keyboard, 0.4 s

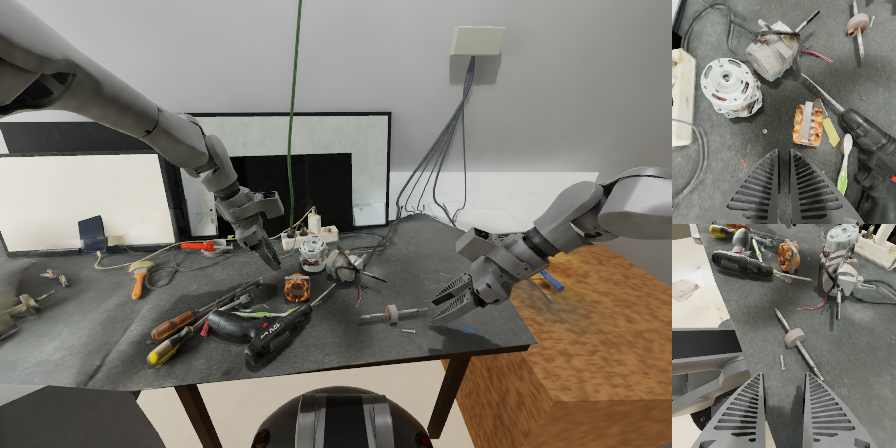R 237 471 448, -50 85 17, 33 0 94, 53. L -164 466 608, 32 94 13, 20 7 -98, 12. Base. Camera 563, 0 48 87, 100 -1 0

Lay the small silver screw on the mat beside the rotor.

L> a25 f22 s24 k1 e15 j4
